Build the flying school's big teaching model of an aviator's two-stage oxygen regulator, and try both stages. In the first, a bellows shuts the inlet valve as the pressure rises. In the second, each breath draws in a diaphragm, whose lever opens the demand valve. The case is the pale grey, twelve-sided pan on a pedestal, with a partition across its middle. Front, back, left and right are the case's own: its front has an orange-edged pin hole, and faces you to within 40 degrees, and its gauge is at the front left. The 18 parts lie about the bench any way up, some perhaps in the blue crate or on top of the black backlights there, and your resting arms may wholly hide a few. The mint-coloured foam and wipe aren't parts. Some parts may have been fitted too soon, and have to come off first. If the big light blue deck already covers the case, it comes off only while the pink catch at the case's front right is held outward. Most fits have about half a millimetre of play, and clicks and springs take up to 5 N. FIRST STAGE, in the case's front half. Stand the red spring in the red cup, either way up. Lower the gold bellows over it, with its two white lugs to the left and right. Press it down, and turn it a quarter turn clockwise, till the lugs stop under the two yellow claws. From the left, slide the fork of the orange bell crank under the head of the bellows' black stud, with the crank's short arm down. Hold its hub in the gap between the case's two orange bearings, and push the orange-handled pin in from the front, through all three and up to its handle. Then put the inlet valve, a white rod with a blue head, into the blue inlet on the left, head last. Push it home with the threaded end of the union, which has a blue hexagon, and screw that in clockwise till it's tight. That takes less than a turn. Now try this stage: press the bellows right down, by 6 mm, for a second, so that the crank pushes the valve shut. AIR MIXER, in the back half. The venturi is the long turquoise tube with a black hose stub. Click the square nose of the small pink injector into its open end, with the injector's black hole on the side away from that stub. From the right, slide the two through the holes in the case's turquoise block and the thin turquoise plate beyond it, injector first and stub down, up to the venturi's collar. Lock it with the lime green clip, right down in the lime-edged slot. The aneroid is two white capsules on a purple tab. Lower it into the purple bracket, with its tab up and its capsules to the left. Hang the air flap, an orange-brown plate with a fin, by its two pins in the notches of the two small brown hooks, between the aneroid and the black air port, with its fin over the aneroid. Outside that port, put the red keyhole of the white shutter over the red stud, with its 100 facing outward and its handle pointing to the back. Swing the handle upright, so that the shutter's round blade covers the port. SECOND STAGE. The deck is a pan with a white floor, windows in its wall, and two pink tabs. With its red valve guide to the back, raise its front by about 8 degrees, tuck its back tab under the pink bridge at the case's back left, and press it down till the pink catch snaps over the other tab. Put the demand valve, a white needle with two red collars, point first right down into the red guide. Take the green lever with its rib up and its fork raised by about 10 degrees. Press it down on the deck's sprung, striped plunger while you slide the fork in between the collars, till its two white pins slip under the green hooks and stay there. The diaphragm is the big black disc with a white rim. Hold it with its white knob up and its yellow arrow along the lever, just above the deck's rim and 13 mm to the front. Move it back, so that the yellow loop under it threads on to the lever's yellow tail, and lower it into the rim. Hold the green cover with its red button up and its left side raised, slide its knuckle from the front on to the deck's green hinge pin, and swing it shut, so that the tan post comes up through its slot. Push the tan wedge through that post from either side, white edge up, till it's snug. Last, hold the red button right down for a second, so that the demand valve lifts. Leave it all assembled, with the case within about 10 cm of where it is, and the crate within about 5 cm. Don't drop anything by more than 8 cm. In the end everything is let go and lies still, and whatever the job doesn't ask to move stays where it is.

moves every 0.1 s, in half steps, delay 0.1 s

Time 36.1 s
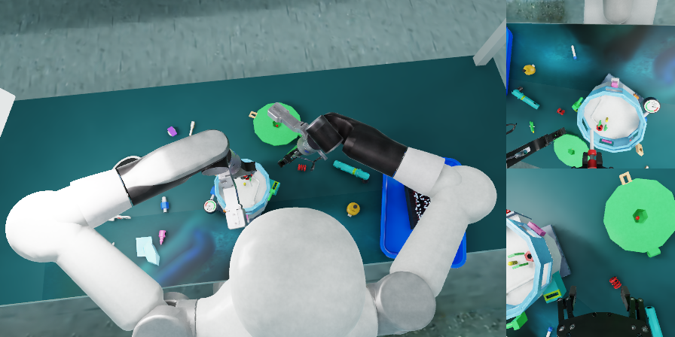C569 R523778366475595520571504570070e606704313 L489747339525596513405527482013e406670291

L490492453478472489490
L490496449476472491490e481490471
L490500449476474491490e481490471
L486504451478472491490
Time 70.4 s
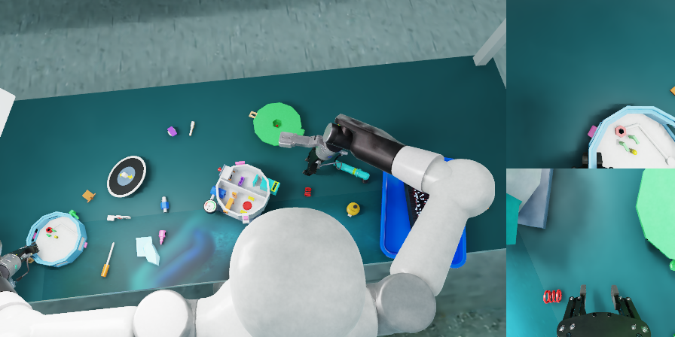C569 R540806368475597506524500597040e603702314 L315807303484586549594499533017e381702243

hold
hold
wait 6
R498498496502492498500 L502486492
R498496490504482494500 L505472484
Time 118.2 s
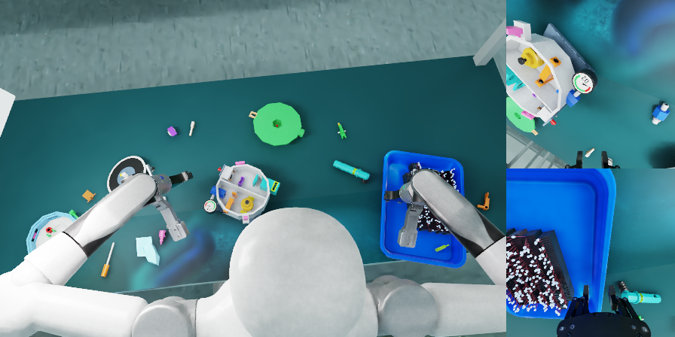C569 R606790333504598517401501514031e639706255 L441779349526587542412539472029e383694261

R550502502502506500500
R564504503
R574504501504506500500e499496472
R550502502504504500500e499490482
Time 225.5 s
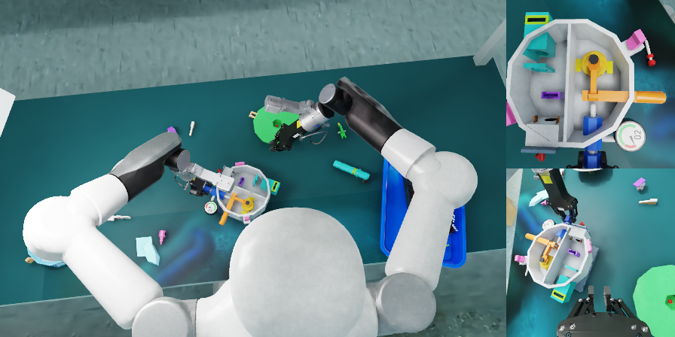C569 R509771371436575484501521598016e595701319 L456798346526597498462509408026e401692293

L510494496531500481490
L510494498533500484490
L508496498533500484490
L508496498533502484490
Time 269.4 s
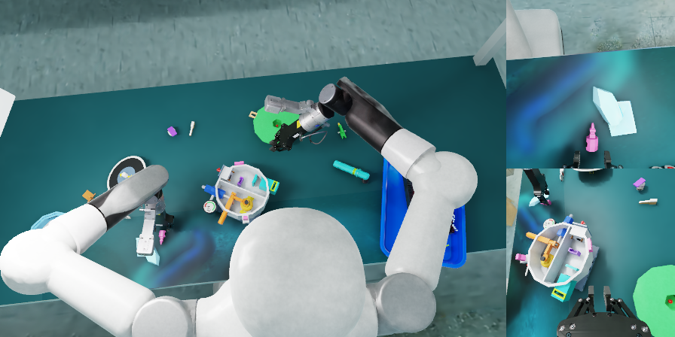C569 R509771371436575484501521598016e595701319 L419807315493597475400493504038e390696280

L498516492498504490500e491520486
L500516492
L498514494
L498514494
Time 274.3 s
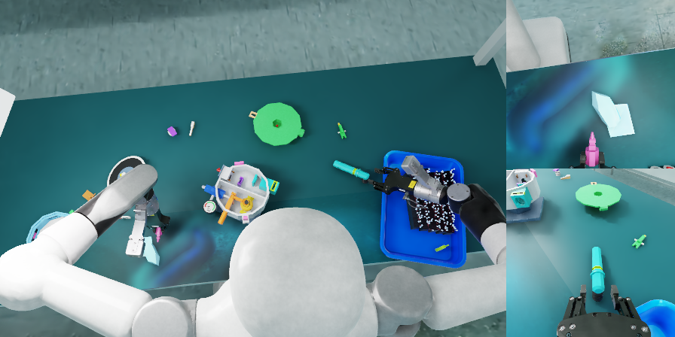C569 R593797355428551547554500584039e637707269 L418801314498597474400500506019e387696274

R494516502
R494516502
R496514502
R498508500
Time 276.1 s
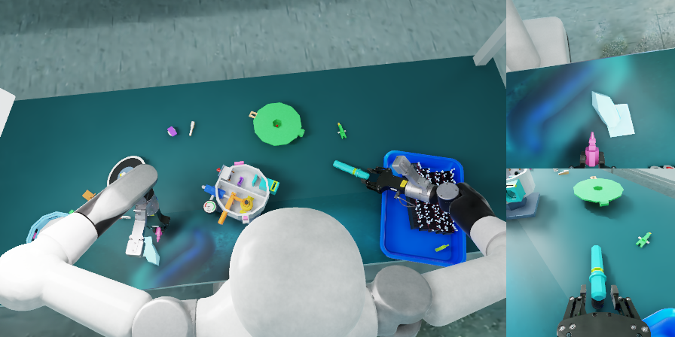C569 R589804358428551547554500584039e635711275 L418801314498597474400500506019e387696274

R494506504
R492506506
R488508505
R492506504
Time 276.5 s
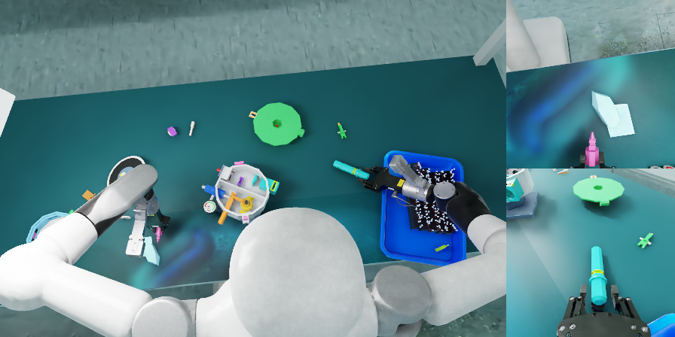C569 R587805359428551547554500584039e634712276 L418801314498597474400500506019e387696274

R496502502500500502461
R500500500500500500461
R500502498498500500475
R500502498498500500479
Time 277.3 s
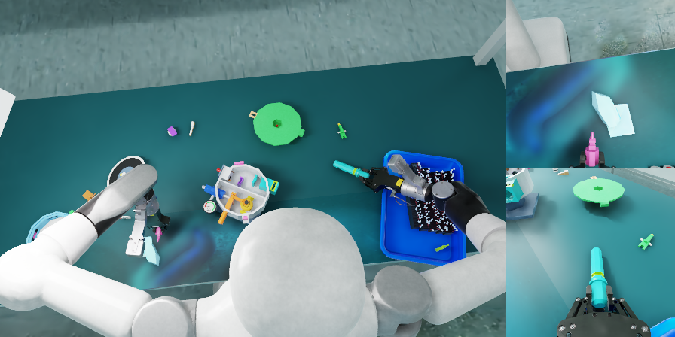C569 R587805360427550547554500584022e634712277 L418801314498597474400500506019e387696274

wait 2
R500480498 L519488521502498496490
R500458498 L536476542504494490490
R490438506502504504490 L541470556506494490490
R477430511502506510490 L541470556506494490490
R478442507502504510490 L534476546506496492490
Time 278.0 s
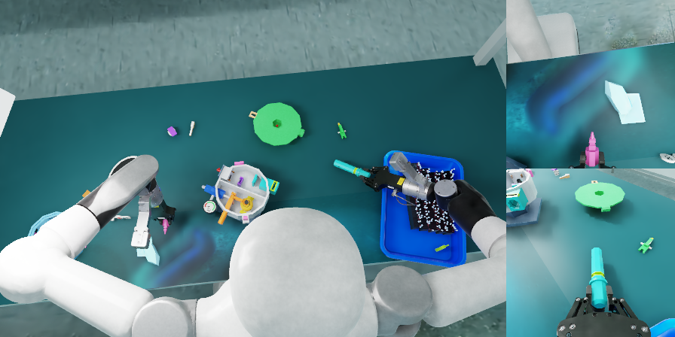C569 R585799359427551546555503583022e636709273 L425797321505597476400506503019e389694277

R468456506499506512490 L534474546506494492490
R454464506497510518490 L542472552504492490490
R446464503499510522490 L543468558506492490490
R466476500499506514490 L528480539506496494490
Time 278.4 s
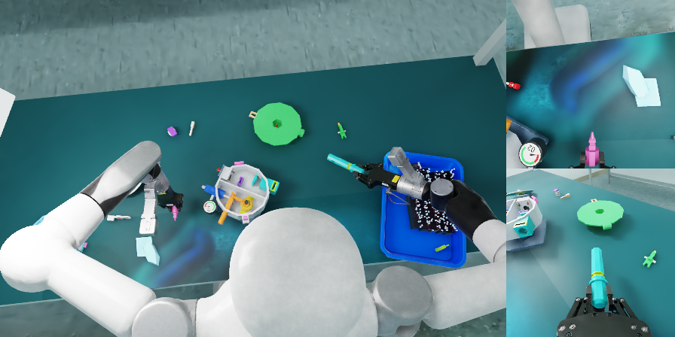C569 R577791359425544549559511580022e637707270 L433791330513597480401512498019e392692282

R466478500497506512490 L528478537504496494490
R456472504497512518490 L538474548504494490490
R444470501497510522490 L545468558508494490490
R462480498497506514490 L530480537504496494490
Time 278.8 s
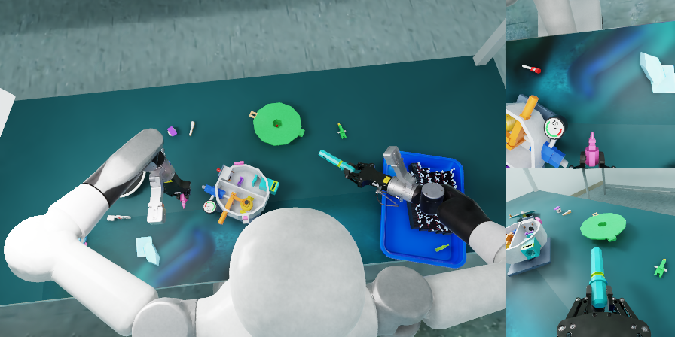C569 R569787359424537553562520576022e637707270 L440786338519597484402518495019e395691286

R462480500497506512490 L530478537504496492490
R454472502497510518490 L538474548506492490490
R444470499497510522490 L546470554506492490490
R460480498499506514490 L530478535504496494490
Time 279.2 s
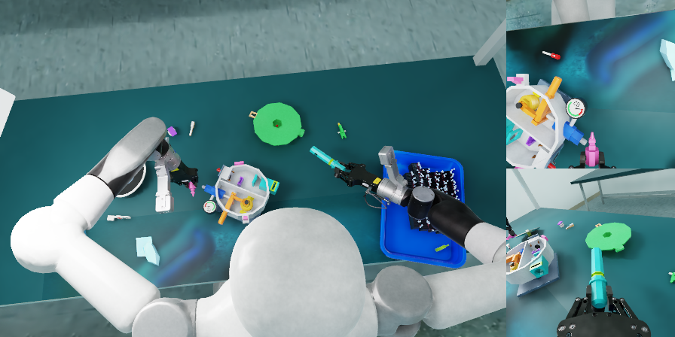C569 R560783359423530557564529571022e636708270 L447782347525596488403524491019e398690290

R460480498497506514490 L530478537504496492490
R452474500495508518490 L538472548504494490490
R442472497497508520490 L546470554506494490490
R462478500499506514490 L530480535504496492490
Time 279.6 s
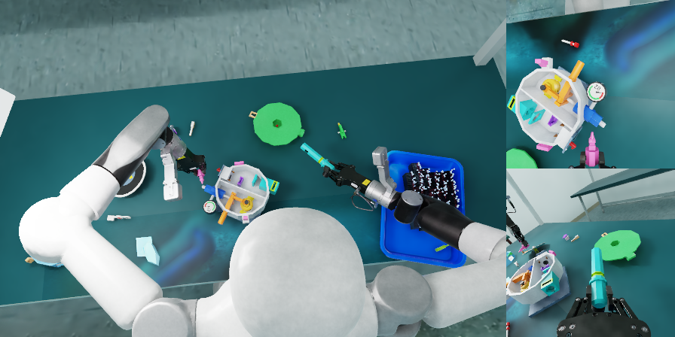C569 R552780358424524560564539566022e636709272 L454776355531595492405530488019e402689295

R462480498497506514490 L530480535504494492490
R454474502495510518490 L540476546504494490490
R440470497495510522490e493524512 L548470552506494490490
R460476500499506514490e496520506 L530480533504496494490
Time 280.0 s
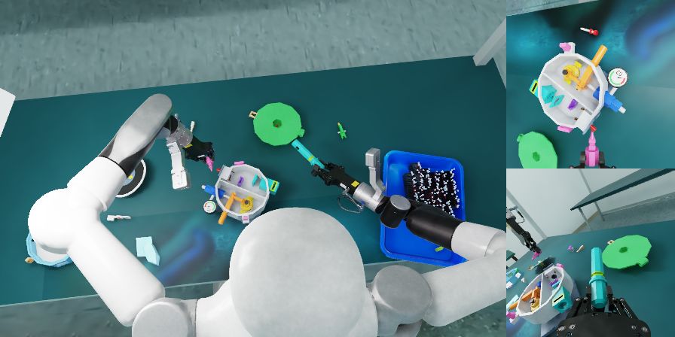C569 R543776358425517564563548561022e635711275 L461772364537593496408536485019e406688298

R462482496497506514490 L532480536504496492490
R456474500497510518490 L540474548504492490490
R442468497497510522490 L548470552505492488490
R462478498497506516490 L530480533504496494490
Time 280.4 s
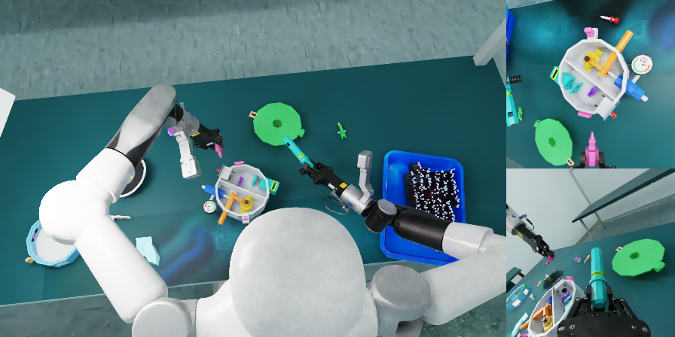C569 R534772358428511569561556555022e633716278 L468767372543590501411542482019e411688302

R460478498497504516490 L530482533504496494490
R454472504497510518490 L540474546504494490490
R442468499495510520490 L548468552507494488490
R462476498497506514490 L532480534504496492490
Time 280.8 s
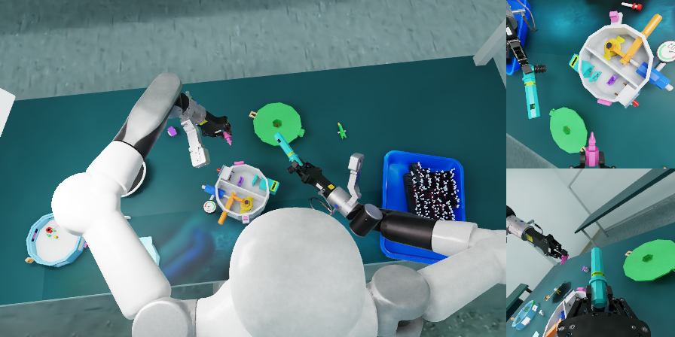C569 R526768358431505573558565550022e630720282 L475762380548588505414548480019e416688306

R464478498497506514490 L532482534504494492490
R460476502497508518490 L540476546504492490490
R450472498497508520490 L548470550505494488490
R470482499497506512490 L529482531504496494490e525518515
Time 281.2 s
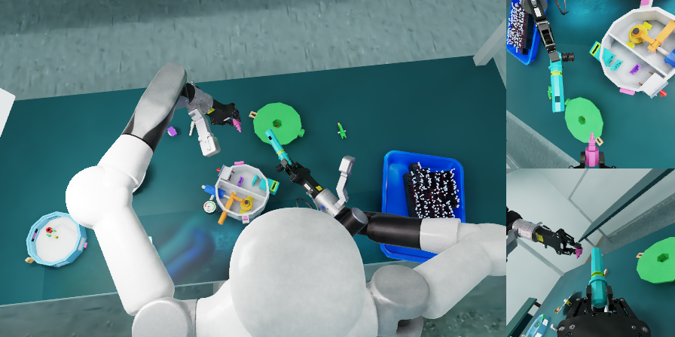C569 R518765358435500576553572545022e626725287 L482757389553584510419554478019e422689309

R472482497500502510490e486524503 L527486523502496494490e518516509
R476482503500506510490e484528503 L533484524502496492490
R476484501497506512490 L535486522504496494490
R480486501498504510490 L531488517502496494490
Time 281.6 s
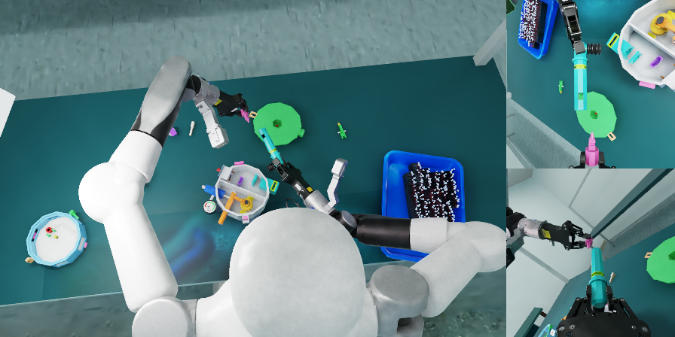C569 R512762357438497578549576542022e622730289 L488753394556582514421557477019e427691312

R488488501500504506490 L520492511
R496490502 L512498499
R500492502 L509502488
R502492502 L509502486
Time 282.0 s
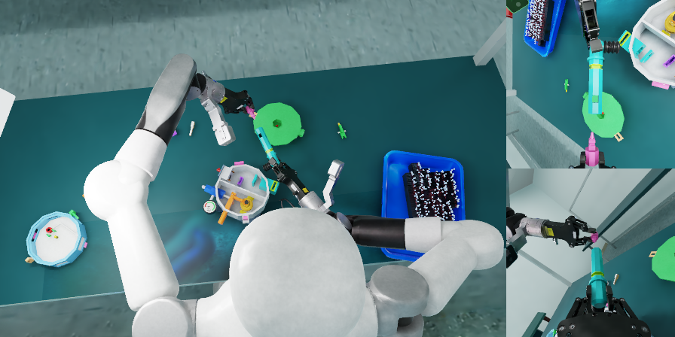C569 R510762357439496579547578541022e620732290 L492752395557581515423559476019e429691312

R500492502 L509500488
R502494504e502508490 L509500488
R500494504e503508488 L506500490
L504500492
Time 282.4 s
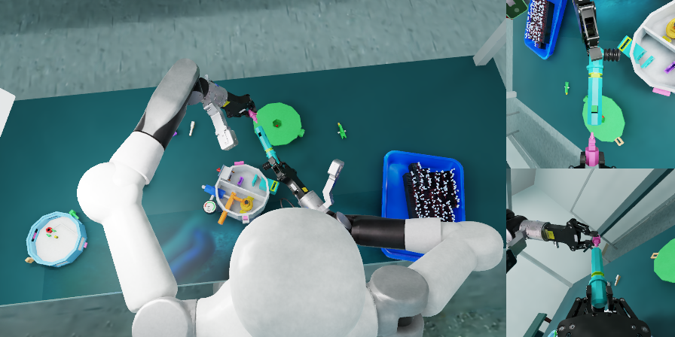C569 R509760357439495579547578541022e620733290 L493753392557581515423559476019e426691311

Le488506495
Le492508498
hold
hold
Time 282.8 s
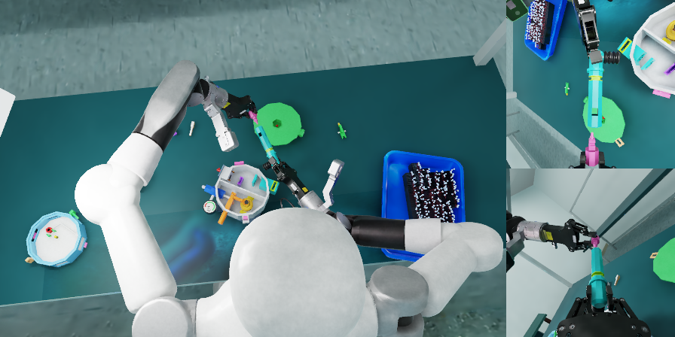C569 R510761357439495579547578541022e620733289 L494753391557581515423559476019e425691311

hold
hold
L502502496504500500490
L502502490506500502490
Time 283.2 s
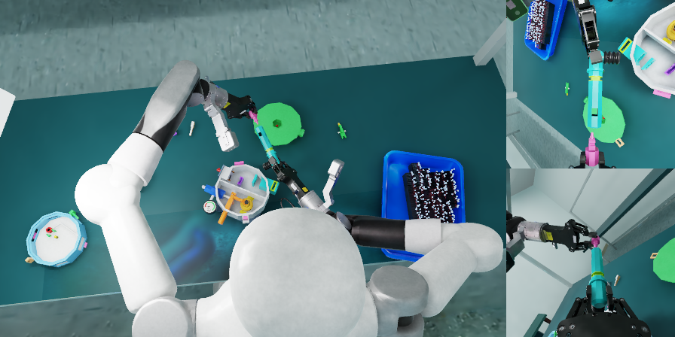C569 R510761357439495579547578541022e620734289 L494753391557581515423559477019e425691311

L503498488
L504496490
L506500490
L504500492
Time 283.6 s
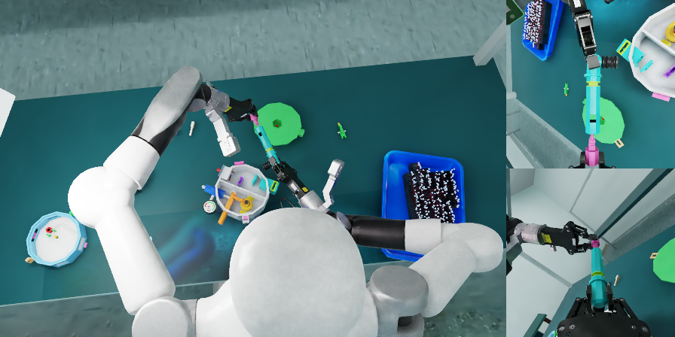C569 R510761357439495579547578541022e620734289 L495753389556581517422559478019e422691309

L504500492
L504500490
L504500492
L504502492
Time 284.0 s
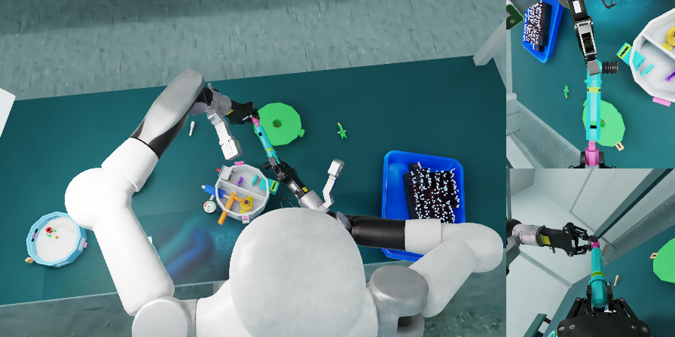C569 R510761357439495579547578541022e620734289 L495754387556581517422559478019e420690309

L507502488
L507500488
L506500490
L506500492
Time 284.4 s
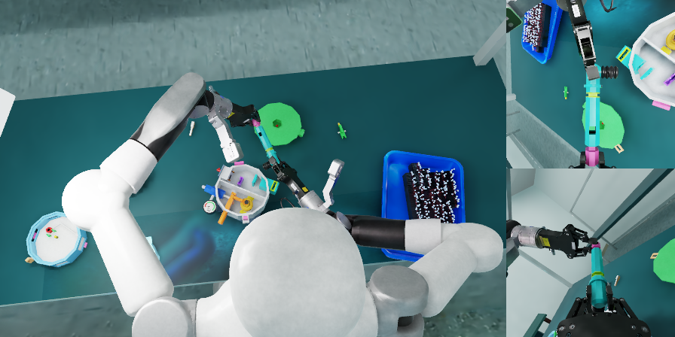C569 R510760357439495579547578541022e620734289 L496754386556581517422559478019e419690308

L509502488
L507502488
L506500490
L509502488
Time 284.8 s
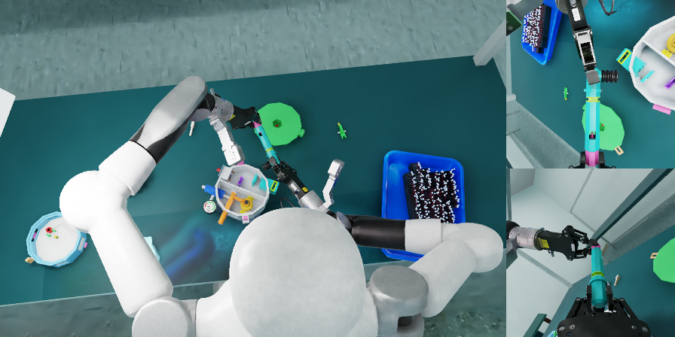C569 R510761357439495579547578541022e620734289 L497755384556581518422559477019e418690307

L513506487
L515508483
L515506485
L515504485
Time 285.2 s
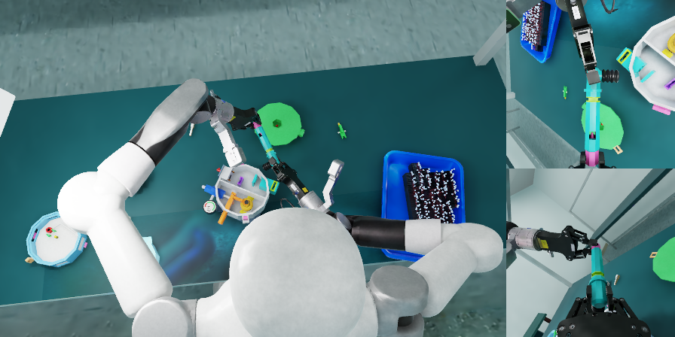C569 R509761357439495579547578541022e620734289 L497755384555581519422559477019e417690307

L515504487
L515504487
L515504485
L515504485
L515504487
R502496502 L515502487
R502496502 L515502487498504498515
R502496502 L515504487498504498515
L513504487498504498511
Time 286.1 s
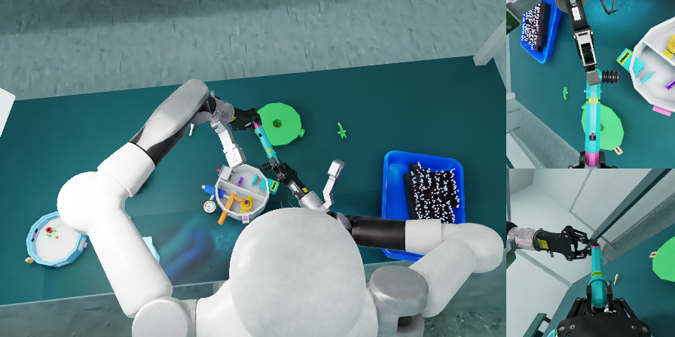C569 R510761357439496579547578540022e621734289 L498756383556581518422559477026e417690307

R500496502 L504502496
L502500500
hold
hold
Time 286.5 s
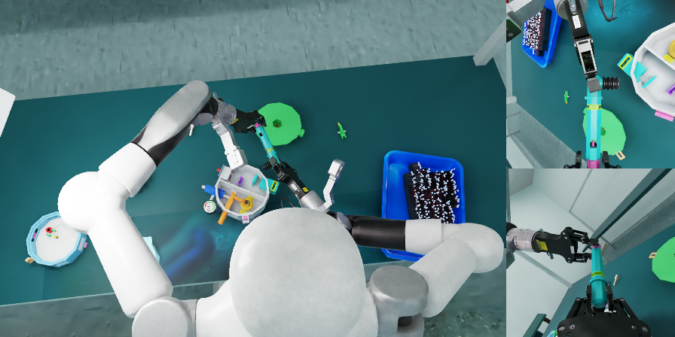C569 R510761357440495580547578540022e621733288 L499756382557581517422559478032e417690307

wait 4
R510506490504494492490 L488486501
R523514481507490484490 L478474503
R537526476509486478490 L470460509
R541526470511482476490 L470454509
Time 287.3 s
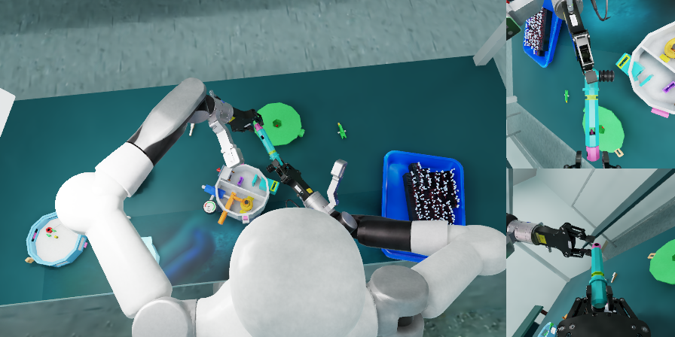C569 R513762355435496576550573547022e624730286 L496753382557581517422559478032e416689306

R551532470513484471490 L480448507
R554532468515482469490 L490448506
R554532468513482471490 L498466504
R557534471513484471490 L498486502
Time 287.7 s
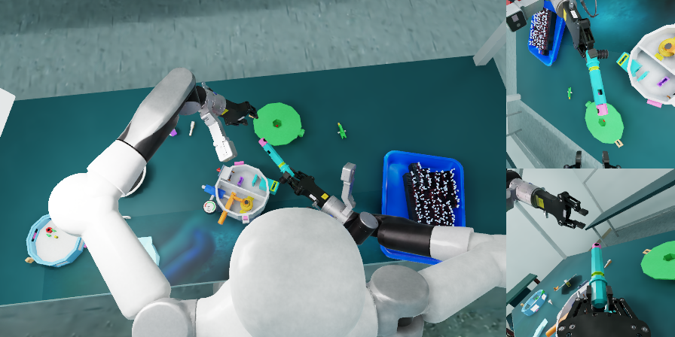C569 R521767348424502565555556562022e631721279 L493744383557581517423559478032e415686305

R556534469513482469490
R556534469513482469490
R555532471515482471490
R556534469513482471490
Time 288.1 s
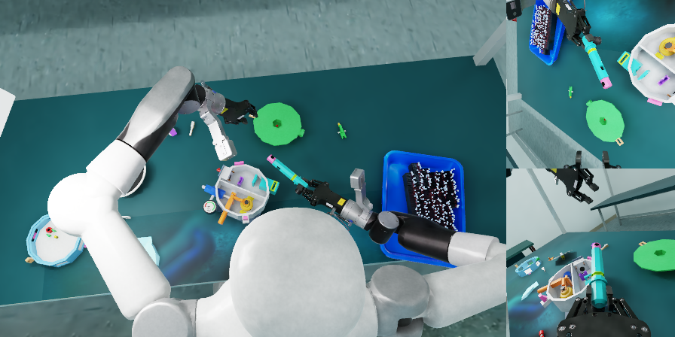C569 R531773340417512554554536576022e636713271 L493743383557581517423559478032e415685305

R556532469513484471490
R556530469515484471490
R556532469513482471490
R551530472511484472490
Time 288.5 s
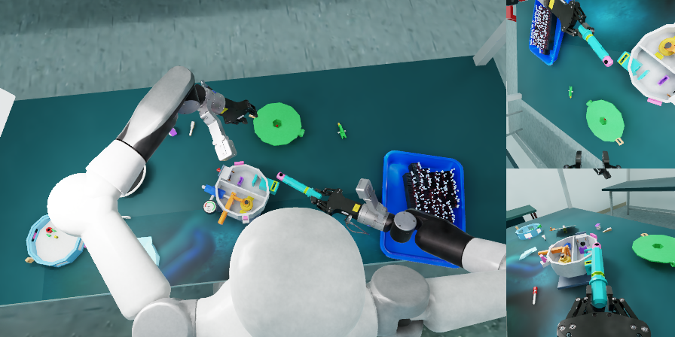C569 R542779333413525544548515587022e638707264 L493743383557581517423559478032e415685304

R535518486509492482490
R516524493507494488490
R508532494507492486490
R504532494505494488490
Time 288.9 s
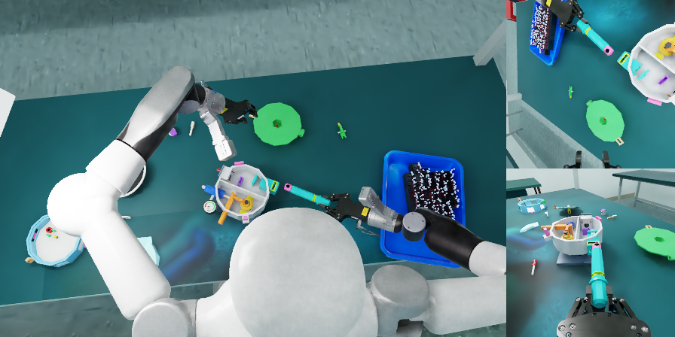C569 R548784330414533539542502591022e638705262 L493743383557581517422559478032e415685304

R494524498
R488520501
R486516501
R488514499
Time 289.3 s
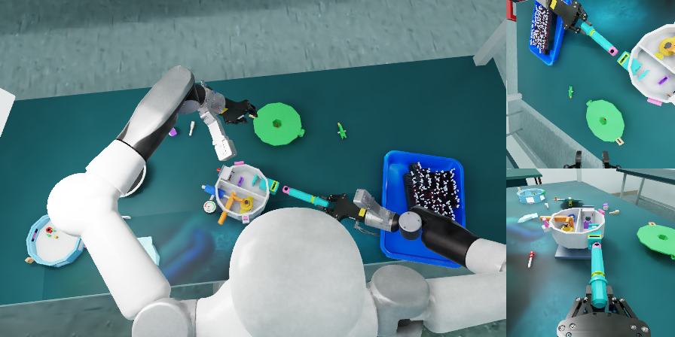C569 R547788330415536538540499592022e638707264 L493743383557581517422559478032e415685304

R488514499
R490514502
R490514500
R494510498
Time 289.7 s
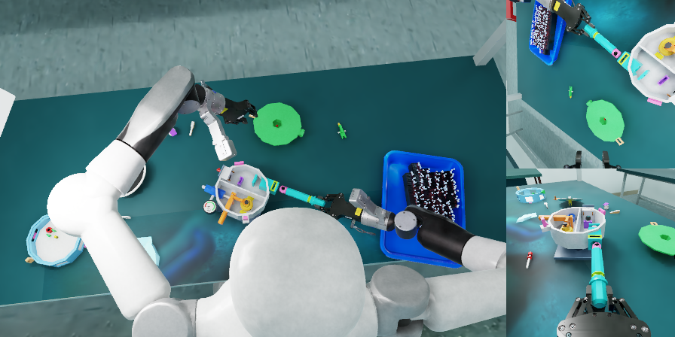C569 R544789331415536538540499592022e637708266 L493743383557581517422559478032e415685304

R498508496
R500506496
R500506496
R500506496
R500506496
hold
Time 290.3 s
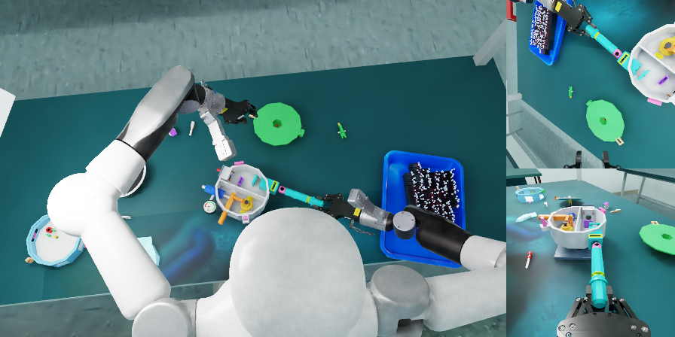C569 R544790331415536538540499592022e637709267 L493743383557581517423559478032e415685304

hold
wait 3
R496502502500500502490
R492506504502500504490
R492504504
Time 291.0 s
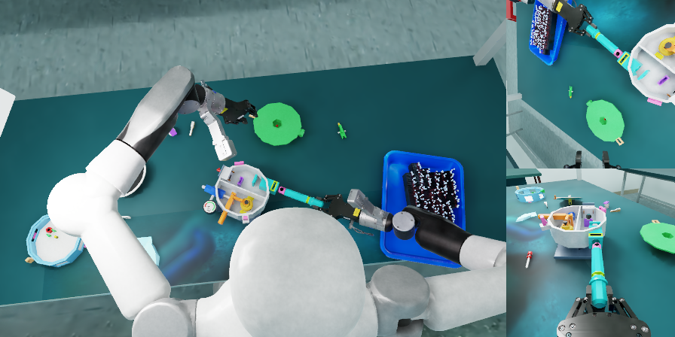C569 R543791331414535538540500592022e637710267 L493743383557581517423559478032e415685304

R490506502502498502490
R488504503502498504490
R490502504
R492502504502500504490
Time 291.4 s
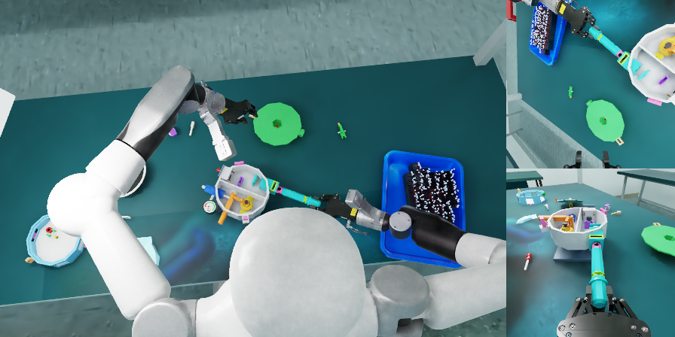C569 R541792332413533537539499592022e636712270 L493743383557581517423559478032e415685304

R490504506504500506490
R490504502
R490504502
R488504503502500504490
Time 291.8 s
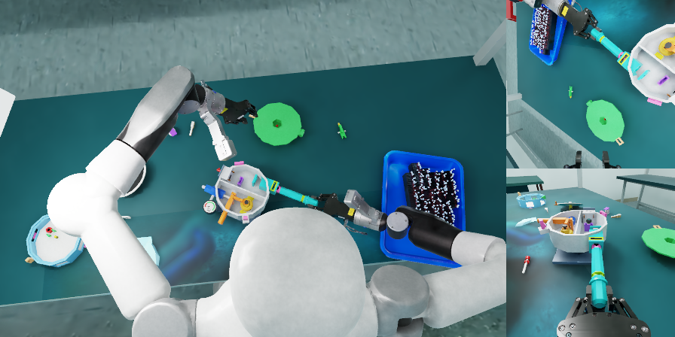C569 R540793333413530538540499592022e635714271 L493743383557581517423559478032e415685304

R490504504
R490504502
R490502506502500504490
R492502504
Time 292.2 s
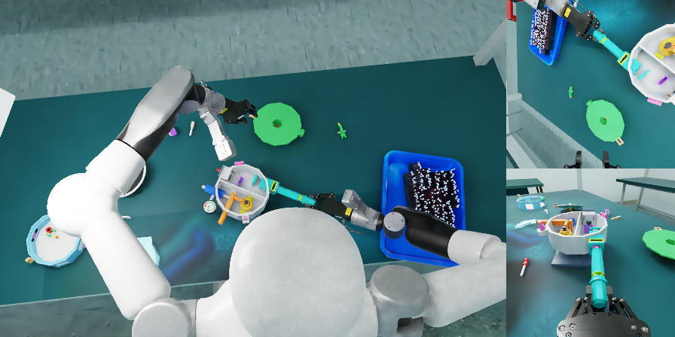C569 R538794333412529538540499592022e635715273 L493743383557581517423559478032e415685304

R492502502
R492500504
R494498504
hold
